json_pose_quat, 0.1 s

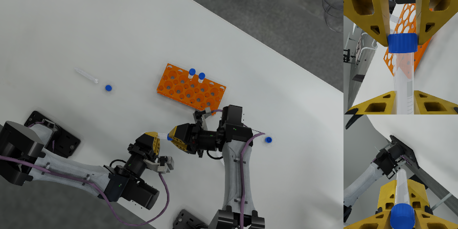R 220 -51 144, -43 83 -35, -32 -50 -80, 20. L 190 -3 126, 93 2 -37, -31 -48 -82, 13. Camera 211 -50 971, 8 5 -100, 55 -84 0
{"right": {"position": [0.220, -0.051, 0.144], "rotation": [0.498, -0.820, 0.027, 0.280], "gripper": 0.020}, "left": {"position": [0.190, -0.003, 0.126], "rotation": [0.292, -0.714, 0.417, -0.481], "gripper": 0.013}}

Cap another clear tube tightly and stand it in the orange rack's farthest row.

{"right": {"position": [0.216, -0.048, 0.145], "rotation": [0.466, -0.815, 0.101, 0.330], "gripper": 0.008}, "left": {"position": [0.190, -0.009, 0.130], "rotation": [0.280, -0.718, 0.410, -0.488], "gripper": 0.000}}
